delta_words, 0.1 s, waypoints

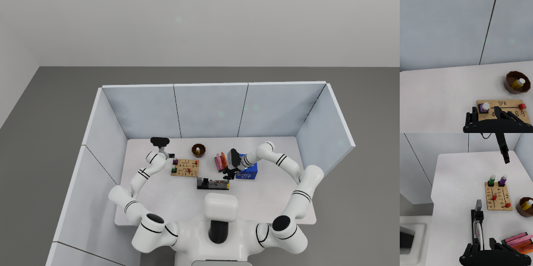R 117 1187 538, -50 87 1, 3 0 100, 25. L -208 1221 686, 4 84 54, 100 0 -7, 39. Camera 1381, -1 82 57, 100 2 0

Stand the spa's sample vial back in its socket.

done
